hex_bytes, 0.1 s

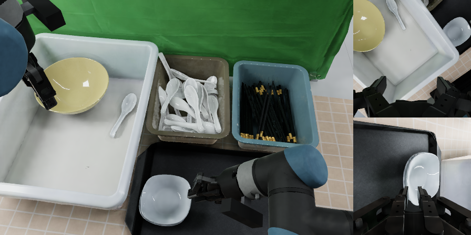R 50 708 272, -62 78 11, -77 -63 15, 17. L -254 440 370, 2 100 -1, 67 -1 -74, 85. Camera 792, 0 82 57, 100 0 0

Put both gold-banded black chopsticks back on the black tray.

6C87B275F8E37CF815B0E800800800800800800005
